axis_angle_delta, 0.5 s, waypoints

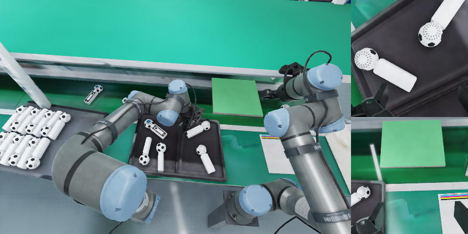R 382 -363 418, 48 1 -88, -1 -100 -1, 87. L 351 -24 180, -4 -27 -96, -86 49 -10, 88. Camera -181 36 1039, 57 2 -82, 7 -100 2

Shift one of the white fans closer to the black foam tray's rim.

left position: -11.1 -9.5 -7.7; rotation: 0.03 0.01 -1.00 35.3
